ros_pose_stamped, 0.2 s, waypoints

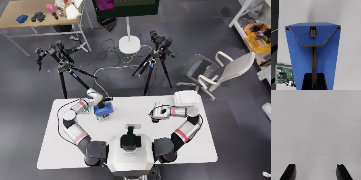R 271 -212 231, 0 0 -100, -100 4 0, 60. L 419 285 253, 0 1 -100, -97 -25 0, 5. Camera 8 -41 1442, 42 -1 -91, -4 -100 -1
right_pose: {position: {x: 0.2714, y: -0.2117, z: 0.2312}, orientation: {x: -0.692, y: 0.722, z: 0.000, w: 0.001}}
right_gripper: {position: 0.0603}
left_pose: {position: {x: 0.4190, y: 0.2849, z: 0.2527}, orientation: {x: -0.789, y: 0.614, z: 0.004, w: 0.001}}
left_gripper: {position: 0.0052}

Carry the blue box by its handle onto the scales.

right_pose: {position: {x: 0.2715, y: -0.2120, z: 0.2313}, orientation: {x: -0.692, y: 0.722, z: 0.000, w: 0.000}}
left_pose: {position: {x: 0.4360, y: 0.3181, z: 0.2508}, orientation: {x: -0.803, y: 0.596, z: 0.001, w: 0.004}}
left_gripper: {position: 0.0000}
